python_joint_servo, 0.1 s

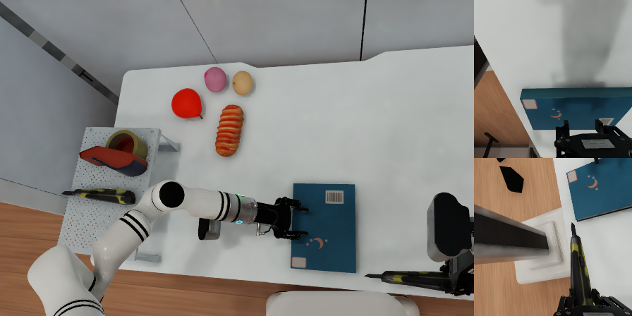R joints 61 60 12 103 -69 51 -35, 160 -189 126, -32 19 -93, 92 -16 -35, 31. L joints -23 -88 131 72 -107 -52 -91, 263 83 62, -2 -70 -71, 100 -2 -2, 48. Camera 150 -2 919, 29 26 -92, 6 -96 -26
right.servo_j([1.067, 1.044, 0.202, 1.798, -1.202, 0.897, -0.612])
right.gripper.move(0.031)
left.servo_j([-0.395, -1.543, 2.279, 1.258, -1.860, -0.902, -1.594])
left.gripper.move(0.048)

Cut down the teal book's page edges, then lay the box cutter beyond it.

right.servo_j([1.054, 1.068, 0.232, 1.749, -1.216, 0.853, -0.675])
right.gripper.move(0.000)
left.servo_j([-0.450, -1.392, 2.303, 1.426, -1.789, -0.893, -1.790])
left.gripper.move(0.052)
